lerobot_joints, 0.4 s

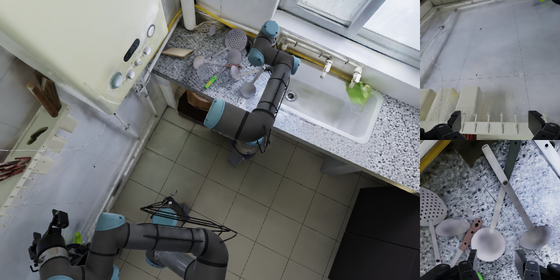R joints 21 -102 119 -105 -81 -141, 299 -594 388, 14 9 -99, -94 32 -10, 54. L joints 125 -125 90 -100 -113 16, 247 515 818, 75 5 -66, -13 99 -7, 88. Camera -74 72 1764, 15 -14 -98, -70 -72 0
{"right_j1.pos": 20.8, "right_j2.pos": -102.1, "right_j3.pos": 119.2, "right_j4.pos": -105.1, "right_j5.pos": -80.6, "right_j6.pos": -140.9, "right_grip.pos": 61, "left_j1.pos": 124.7, "left_j2.pos": -124.8, "left_j3.pos": 90.2, "left_j4.pos": -99.6, "left_j5.pos": -112.6, "left_j6.pos": 16.1, "left_grip.pos": 100}

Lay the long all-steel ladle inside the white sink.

{"right_j1.pos": 16.8, "right_j2.pos": -84.8, "right_j3.pos": 121.6, "right_j4.pos": -126.8, "right_j5.pos": -89.7, "right_j6.pos": -173.6, "right_grip.pos": 50, "left_j1.pos": 144.4, "left_j2.pos": -115.9, "left_j3.pos": 77.7, "left_j4.pos": -94.8, "left_j5.pos": -128.6, "left_j6.pos": 33.9, "left_grip.pos": 100}
